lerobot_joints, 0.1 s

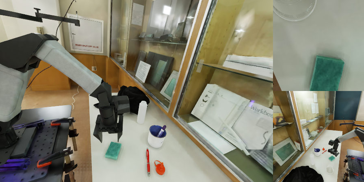R joints -14 116 75 -42 -13 -82, 376 -98 93, 18 18 -97, 93 -36 10, 74. Camera 283 -463 527, 43 80 -41, 90 -42 13
{"j1.pos": -13.8, "j2.pos": 116.0, "j3.pos": 75.3, "j4.pos": -41.6, "j5.pos": -12.7, "j6.pos": -82.4, "grip.pos": 100}

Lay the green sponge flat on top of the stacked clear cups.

{"j1.pos": -19.3, "j2.pos": 117.7, "j3.pos": 77.9, "j4.pos": -45.1, "j5.pos": -20.4, "j6.pos": -81.5, "grip.pos": 100}
